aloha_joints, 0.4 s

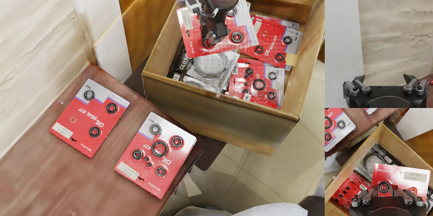R joints -84 -68 29 104 80 -19 -50, 430 -317 145, 7 -2 -100, 95 -31 7, 27. L joints 99 -63 -73 -134 -41 34 21, 421 341 152, 94 -23 -27, -24 -97 1, 90. Camera 148 32 857, 28 -22 -94, -61 -79 0
[1.733, -1.095, -1.269, -2.346, -0.711, 0.597, 0.360, 1.00, -1.458, -1.188, 0.512, 1.822, 1.393, -0.332, -0.877, 0.30]

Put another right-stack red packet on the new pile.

[1.733, -1.095, -1.269, -2.346, -0.711, 0.597, 0.360, 1.00, -1.465, -1.280, 0.791, 1.862, 1.355, -0.308, -0.957, 0.15]
